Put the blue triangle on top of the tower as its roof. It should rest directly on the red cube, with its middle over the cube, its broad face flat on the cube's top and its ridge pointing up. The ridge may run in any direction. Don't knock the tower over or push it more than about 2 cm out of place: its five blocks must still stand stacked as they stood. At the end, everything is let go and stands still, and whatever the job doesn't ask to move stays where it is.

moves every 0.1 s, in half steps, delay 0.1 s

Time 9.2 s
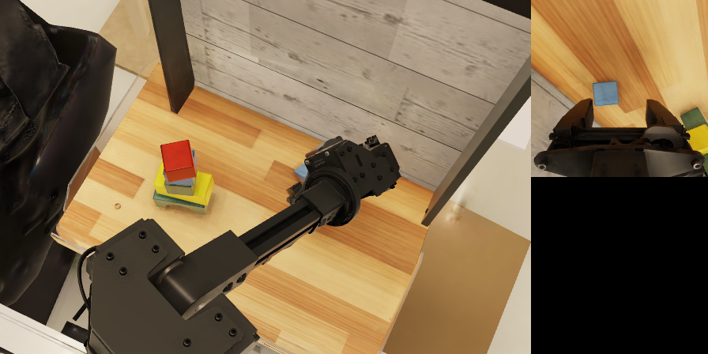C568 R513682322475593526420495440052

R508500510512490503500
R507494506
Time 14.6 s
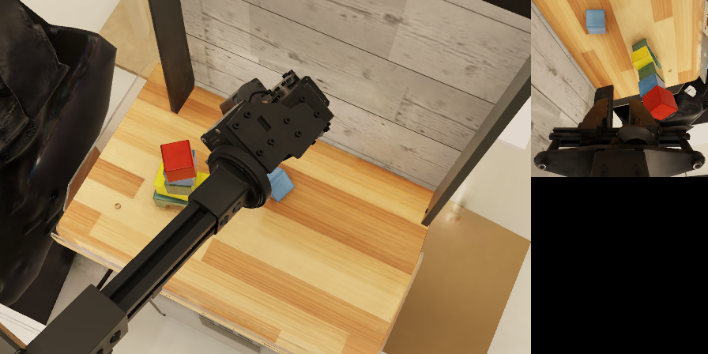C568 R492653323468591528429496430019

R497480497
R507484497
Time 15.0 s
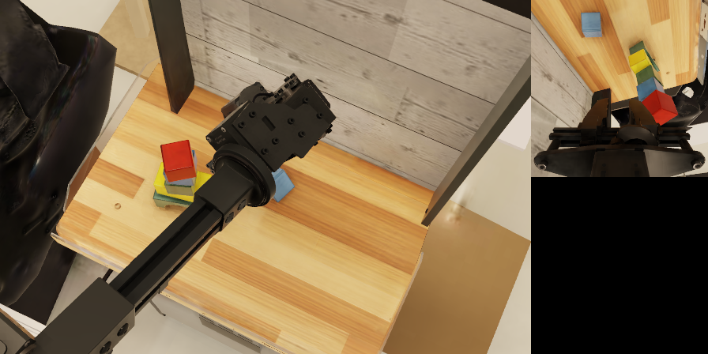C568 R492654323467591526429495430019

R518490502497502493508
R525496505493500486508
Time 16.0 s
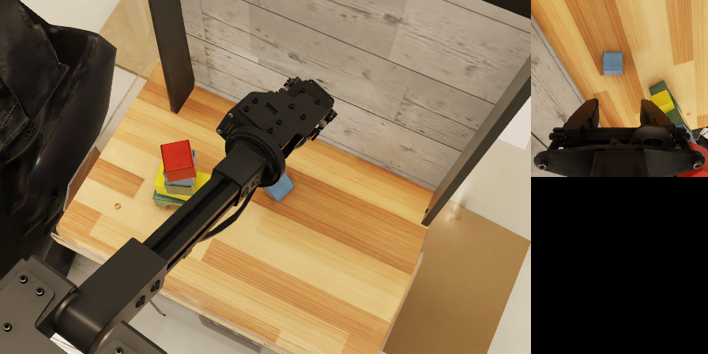C568 R500668324485598515430500429043

R507546504492500490500
R503534503493500494500
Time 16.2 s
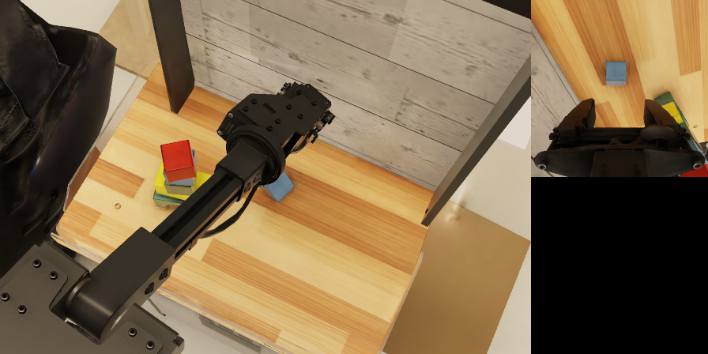C568 R502672324489599512430500429048

R502528500493498494500
R504526501493498492500
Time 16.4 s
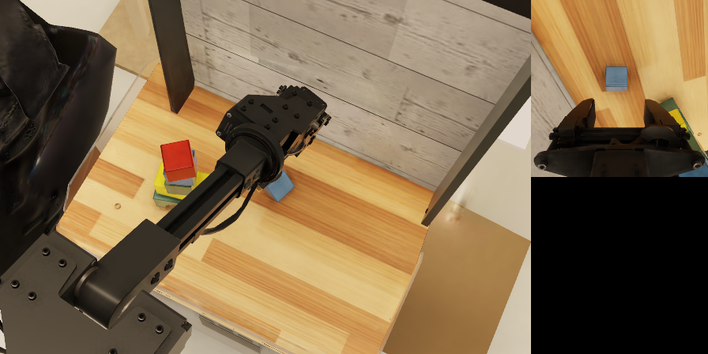C568 R502675324491599509430500429048

R503524503493498492500
R502520502493498492500
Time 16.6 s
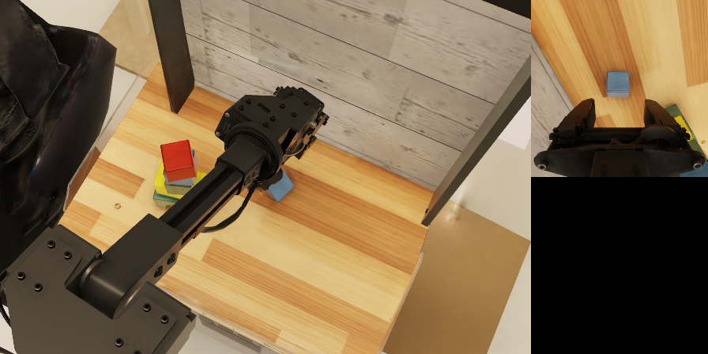C568 R502677324493600507430500428048

R502518500495498493500
R502512502
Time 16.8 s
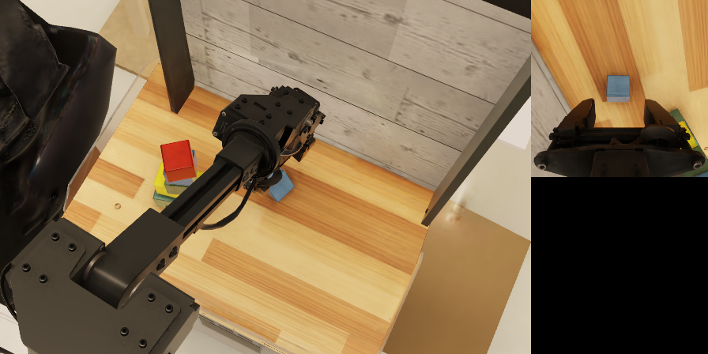C568 R503679324496600505431501428048

R502514500495500495500
R504516501493500492500
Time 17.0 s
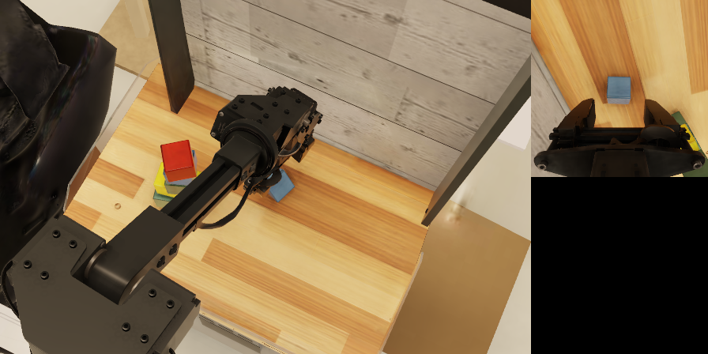C568 R503680324497600504431501428048

R502516502495498493500
R502508502
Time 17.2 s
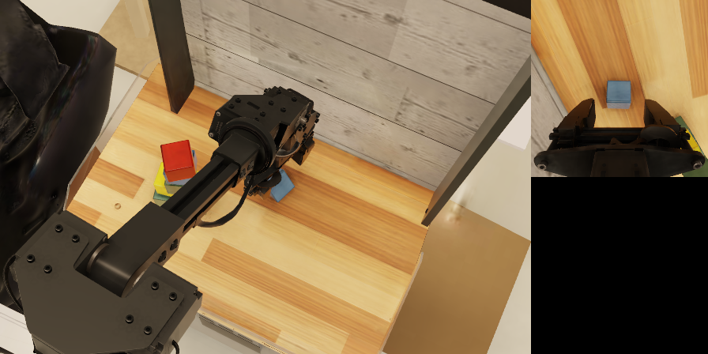C568 R503681324499600502431501428048

R500504502
hold
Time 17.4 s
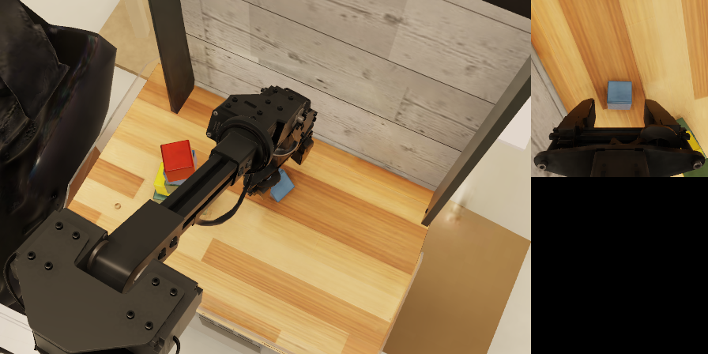C568 R503682324500600501431501428048

hold
hold
hold
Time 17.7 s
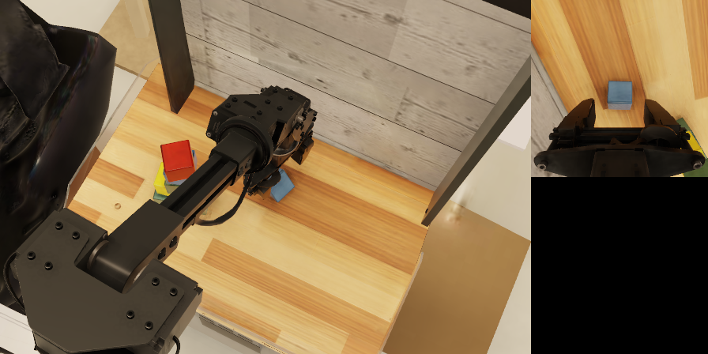C568 R503682324501600501431501427048

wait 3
R498506502
R496512501498498502500
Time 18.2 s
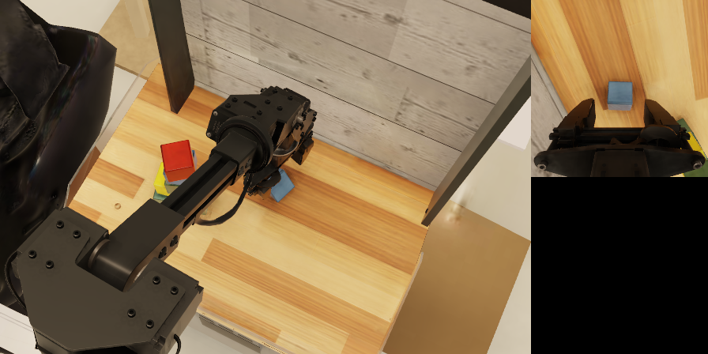C568 R503682325501600501431502427048

R496514501
R495512503
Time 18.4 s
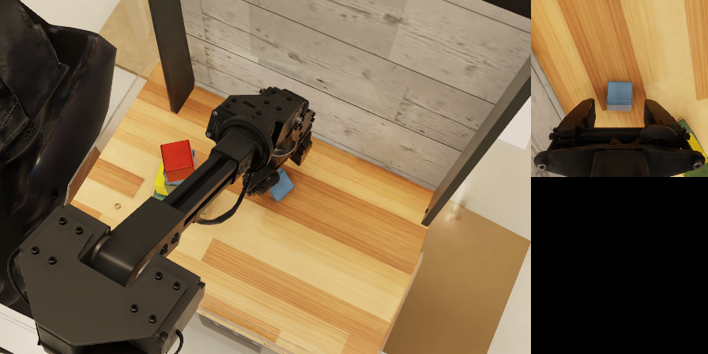C568 R502684325500600500431501427048

R495512503
R496512501500498502500
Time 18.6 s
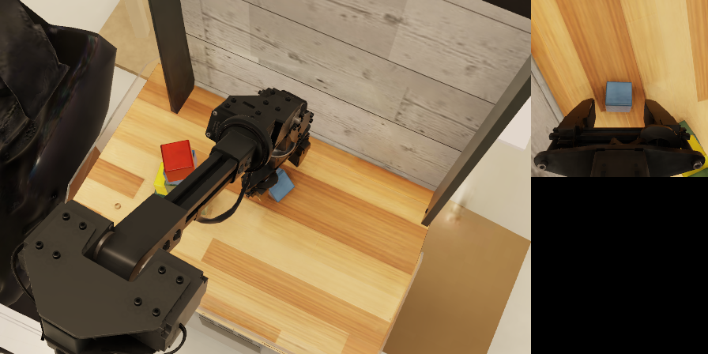C568 R502685325500600500432500427048

R498514500
R498514500
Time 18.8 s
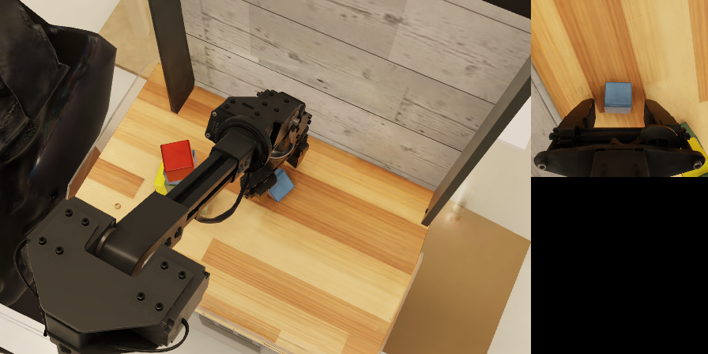C568 R502686325500600500432500427048

R498512500
R498510500
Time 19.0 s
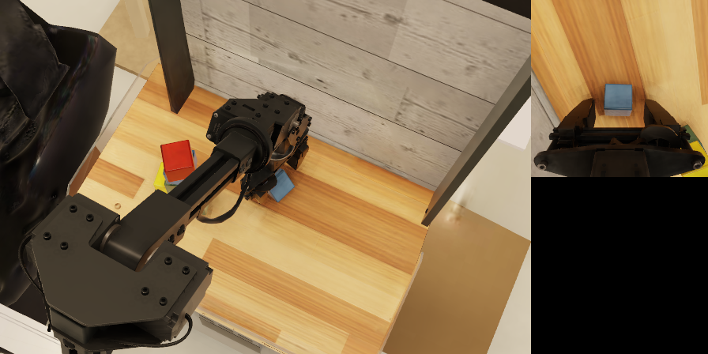C568 R502687325500600500432500427048

R498514502
R500512500
